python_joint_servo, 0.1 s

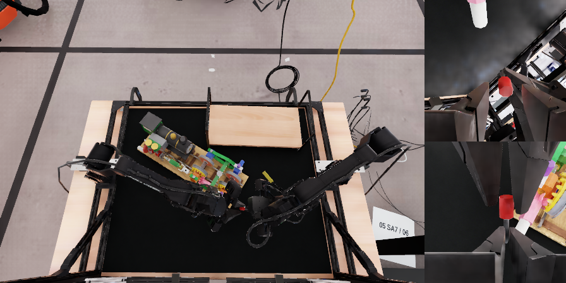R joints 32 87 54 -22 21 24, -142 -110 129, 4 64 -77, 100 -1 5, 3. L joints -20 117 83 -6 -17 -145, -142 -80 143, 2 -79 -61, 68 -44 59, 26. Camera -297 6 1043, 41 1 -91, 1 -100 -1
right.servo_j([0.552, 1.524, 0.935, -0.389, 0.374, 0.427])
right.gripper.move(0.003)
left.servo_j([-0.345, 2.039, 1.442, -0.102, -0.295, -2.534])
left.gripper.move(0.026)

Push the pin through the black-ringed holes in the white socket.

right.gripper.move(0.000)
left.servo_j([-0.344, 2.041, 1.451, -0.116, -0.293, -2.536])
left.gripper.move(0.000)
